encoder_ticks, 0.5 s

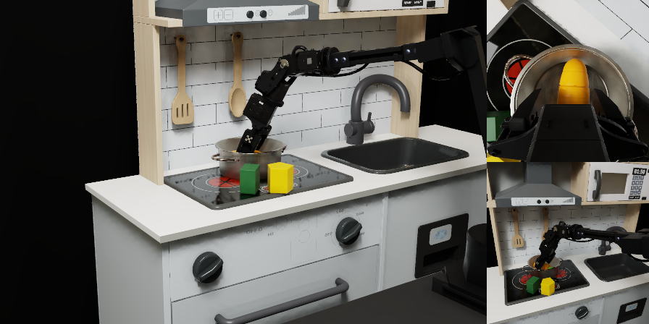R joints 20 17 -7 10 55 -23, 400 166 52, 34 27 -90, 62 -78 1, 55. Camera -551 849 355, 79 -55 -27, -58 -82 0
2274,2241,1971,2158,2676,1791,55

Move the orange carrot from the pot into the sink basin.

2271,2241,2017,2169,2622,1775,0
